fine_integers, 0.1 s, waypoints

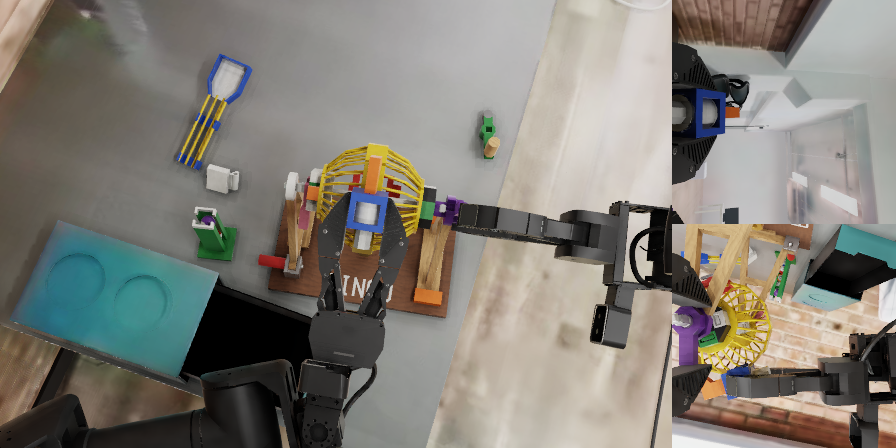R 440 -112 219, 19 98 0, -25 5 97, 55. L 434 3 280, 94 -17 29, -18 -98 0, 40. Camera 154 42 1013, 33 0 -94, -1 -100 0
43987,-11191,21927,-722,20291,19710,5535,43371,317,28033,17825,-1649,24064,3979

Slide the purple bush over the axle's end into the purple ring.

43669,-11137,21727,-2984,19117,18301,1431,43368,314,28038,18017,-1698,23995,0
